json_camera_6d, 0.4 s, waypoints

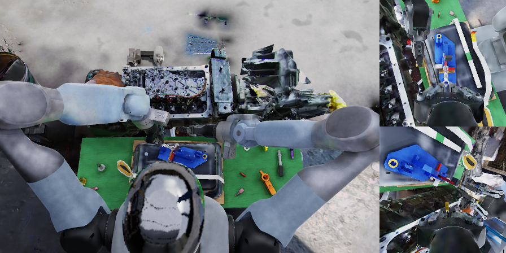R -38 12 1112, -78 -4 62, -63 0 -78, 9. L -108 64 1114, 19 46 87, -31 87 -39, 15. Camera 1726, 1 -38 -92
{"right": {"position": [-0.038, 0.012, 1.112], "rotation": [-0.033, 0.999, 0.022, -0.625, -0.004, -0.780], "gripper": 0.009}, "left": {"position": [-0.108, 0.064, 1.114], "rotation": [0.931, 0.194, -0.310, -0.311, 0.867, -0.389], "gripper": 0.015}}

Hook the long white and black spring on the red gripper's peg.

{"right": {"position": [-0.038, 0.012, 1.112], "rotation": [-0.034, 0.999, 0.021, -0.625, -0.005, -0.781], "gripper": 0.000}, "left": {"position": [-0.116, 0.062, 1.115], "rotation": [0.931, 0.180, -0.317, -0.302, 0.868, -0.395], "gripper": 0.000}}
